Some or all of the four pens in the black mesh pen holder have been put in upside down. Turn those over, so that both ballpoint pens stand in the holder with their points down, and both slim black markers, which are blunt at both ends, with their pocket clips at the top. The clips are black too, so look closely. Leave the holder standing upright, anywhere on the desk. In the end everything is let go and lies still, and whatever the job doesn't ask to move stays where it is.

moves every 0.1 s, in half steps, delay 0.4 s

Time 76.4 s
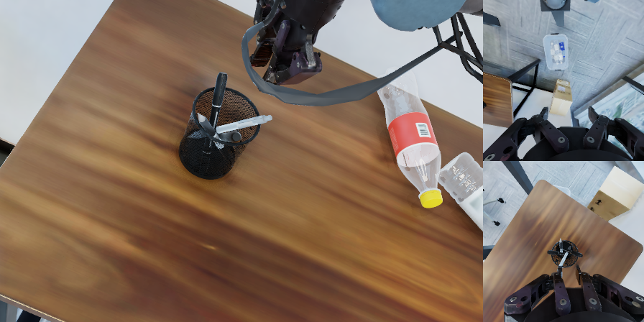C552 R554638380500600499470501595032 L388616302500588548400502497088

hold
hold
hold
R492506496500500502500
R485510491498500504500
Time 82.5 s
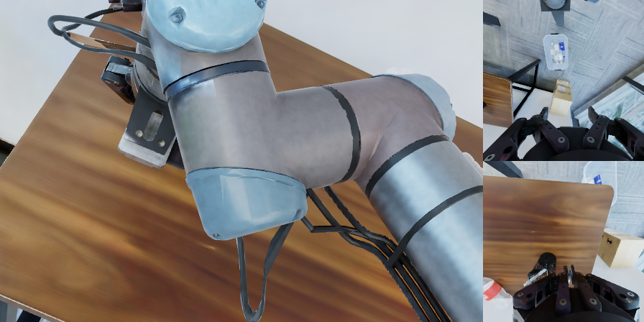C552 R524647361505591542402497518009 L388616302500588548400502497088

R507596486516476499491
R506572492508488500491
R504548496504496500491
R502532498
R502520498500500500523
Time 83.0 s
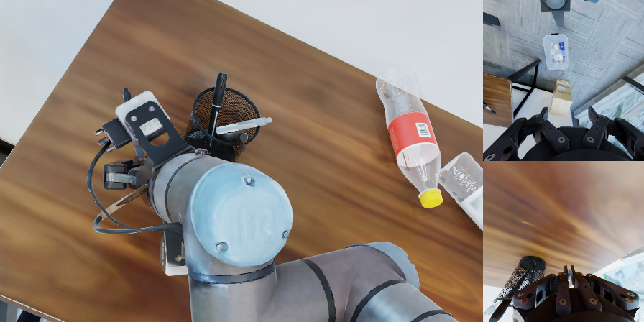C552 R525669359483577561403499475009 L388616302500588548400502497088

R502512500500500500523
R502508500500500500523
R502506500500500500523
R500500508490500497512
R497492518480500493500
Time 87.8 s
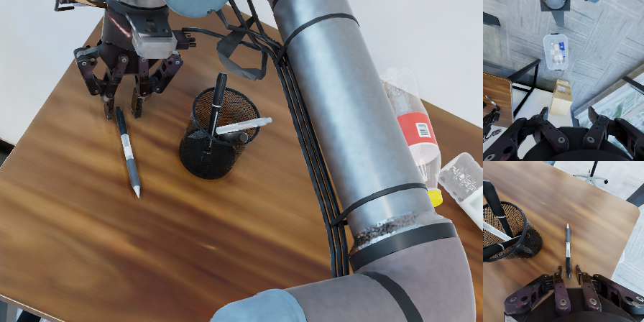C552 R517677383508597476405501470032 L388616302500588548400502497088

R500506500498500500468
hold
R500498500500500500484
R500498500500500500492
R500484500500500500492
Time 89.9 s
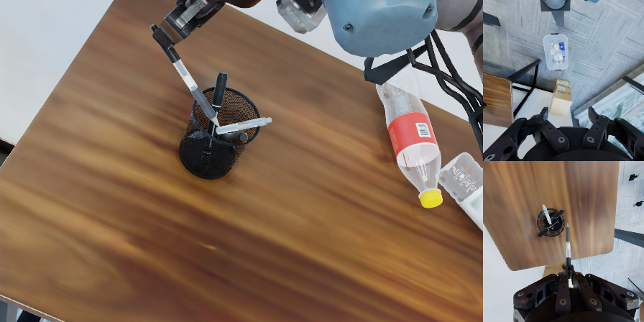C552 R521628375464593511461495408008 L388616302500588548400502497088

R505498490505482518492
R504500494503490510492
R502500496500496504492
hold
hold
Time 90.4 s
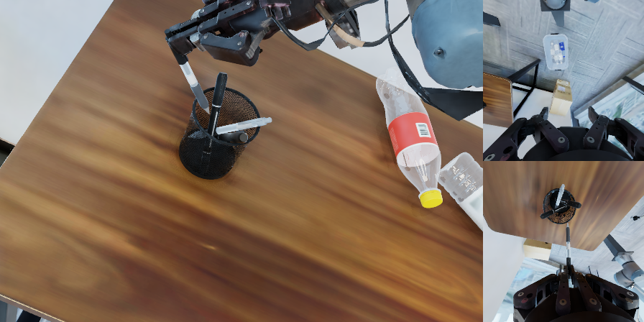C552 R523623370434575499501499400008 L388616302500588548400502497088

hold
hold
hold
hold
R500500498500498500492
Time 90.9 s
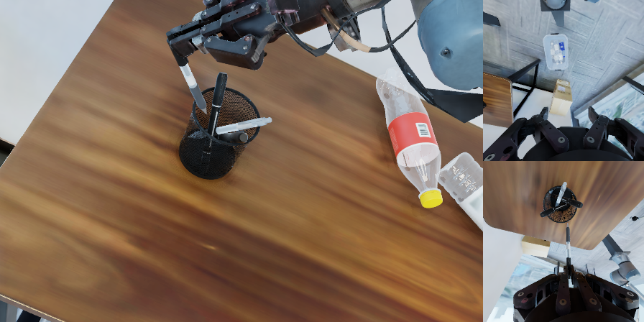C552 R524623369432573497504500400008 L388616302500588548400502497088

R502500496500494500492
R502500492500492500492
R506504492500490500492
R508510492500490500492
R520530495500492500492
R528548498500494500492
R540572502
R546590503
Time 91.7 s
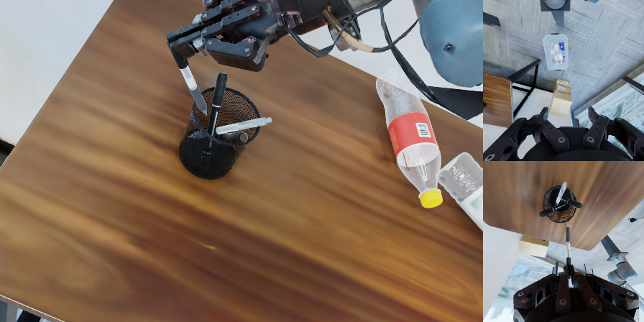C552 R524623368432573495507500400008 L388616302500588548400502497088

R553600507
R555604507
R555598507
R551590507
R544576505
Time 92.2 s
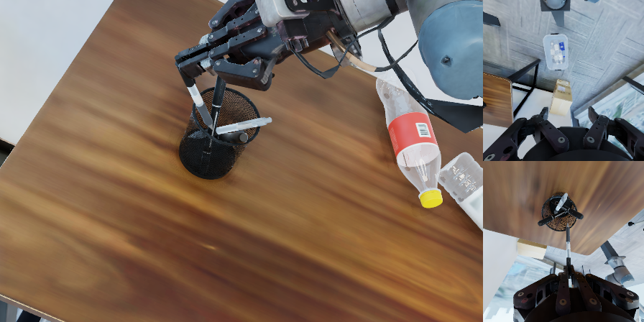C552 R528631368432573493510499400008 L388616302500588548400502497088

R536564504
R526546502
R518534503
R512522501500500500524
R508514502500500500524
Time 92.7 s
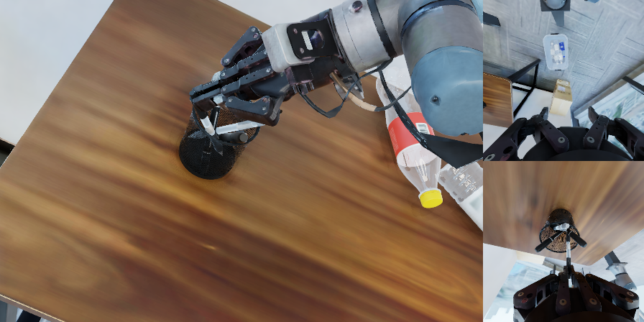C552 R536645369432573493510500401008 L388616302500588548400502497088

R504510502500500500524
R502506502500500500524
R504496502500500500512
R508488502
R512468501500500498500
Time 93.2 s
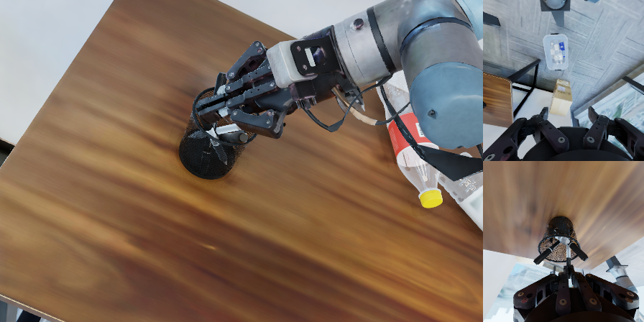C552 R539649369432573493510500401014 L388616302500588548400502497088

R516450503502500496500
R512436505503500476514
R506426506505500458513
R490432509508500431532
R475438510511500411532
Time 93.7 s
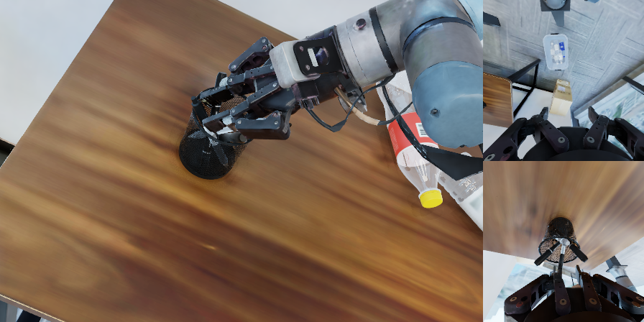C552 R540649369433574493510499401032 L388616302500588548400502497088

R465448510512500401536
R461458512512500397535
R465464510513500411527
R468470508510500425523
R478478505507500449508
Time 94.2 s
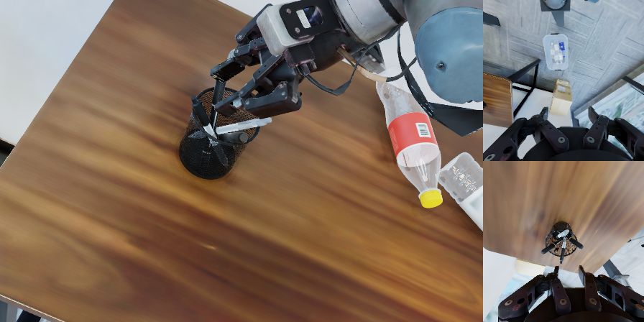C552 R540640370453588494510499401054 L388616302500588548400502497088

R484486503506500470507
R490490501503500484500
R494494500502500492500
R496496500
hold
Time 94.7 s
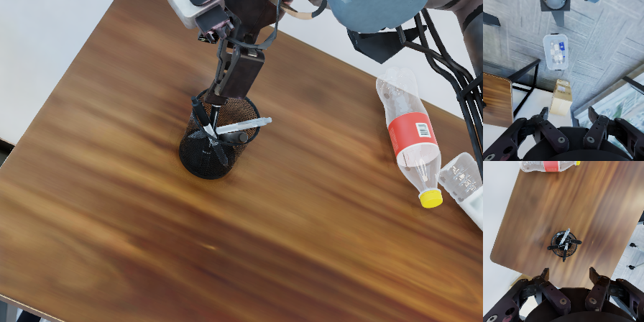C552 R535636372495600499510499401088 L388616302500588548400502497088

hold
hold
hold
hold
hold
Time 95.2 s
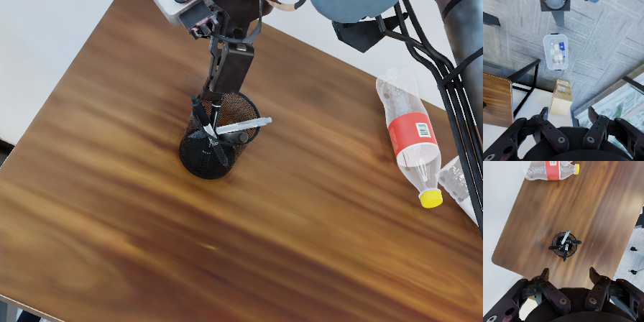C552 R535635372501600500510500401088 L388616302500588548400502497088

hold
hold
hold
hold
hold
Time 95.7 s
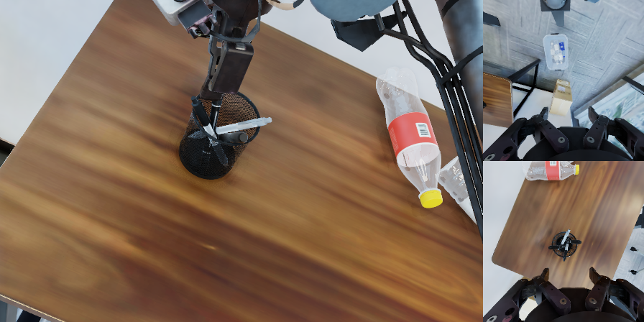C552 R534635372501600500510500401088 L388616302500588548400502497088

hold
hold
hold
hold
hold
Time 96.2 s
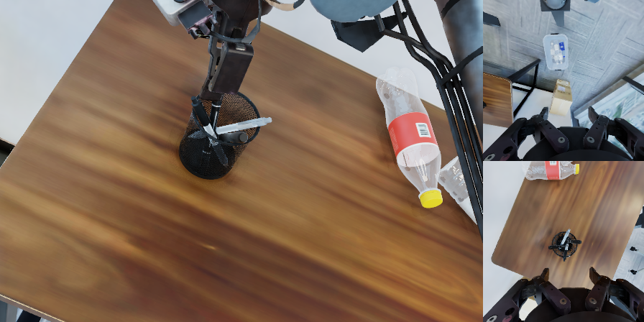C552 R534635372500600500510500401088 L388616302500588548400502497088

done
